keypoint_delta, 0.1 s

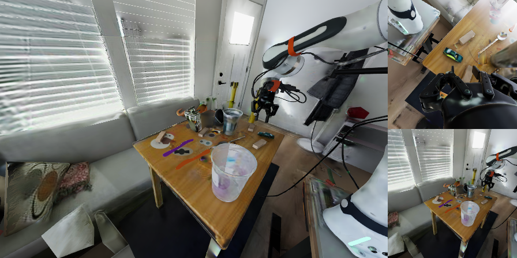R 369 307 581, -20 82 -53, -98 -16 11, 54. Camera 371, 1 54 84, 100 -1 0

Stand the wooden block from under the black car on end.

R502517530470476469485486500
